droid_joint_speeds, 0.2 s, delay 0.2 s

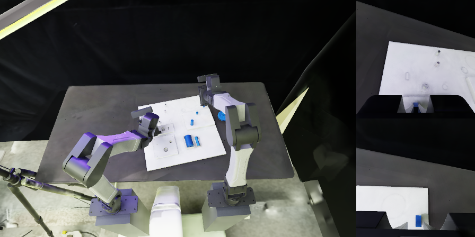R joints 5 109 72 -6 -5 -3, 482 -195 62, 71 15 -69, 18 -98 -2, 28. L joints -34 91 40 11 -24 -36, 346 73 40, 80 -5 -60, 11 -97 22, 7. Camera -196 -26 926, 56 -2 -83, -6 -100 -2

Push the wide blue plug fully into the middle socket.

[-0.01, -0.01, -0.03, 0.04, 0.00, 0.01, 0.62, 0.00, 0.00, 0.01, -0.01, 0.01, -0.01, 1.00]
